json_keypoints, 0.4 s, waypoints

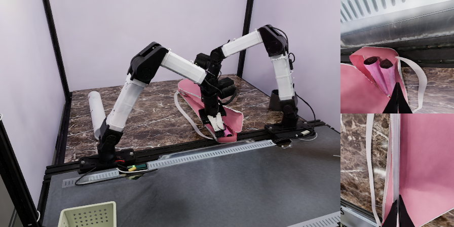R 287 -103 65, 4 25 -97, 17 -96 -24, 1. L 57 -56 47, 16 -24 -96, 16 96 -22, 0. Camera -764 375 618, 84 -24 -49, -28 -96 0
{"right": {"points": [281.9, -133.2, 180.6, 285.2, -92.8, 67.2, 288.8, -113.3, 62.0]}, "left": {"points": [37.4, -26.7, 161.3, 58.7, -46.0, 44.4, 55.5, -65.3, 48.7]}}

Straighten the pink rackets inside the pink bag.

{"right": {"points": [281.9, -133.2, 180.6, 285.3, -93.5, 67.0, 288.6, -112.6, 62.2]}, "left": {"points": [34.2, -37.1, 138.4, 55.4, -54.8, 21.2, 52.2, -74.1, 25.2]}}
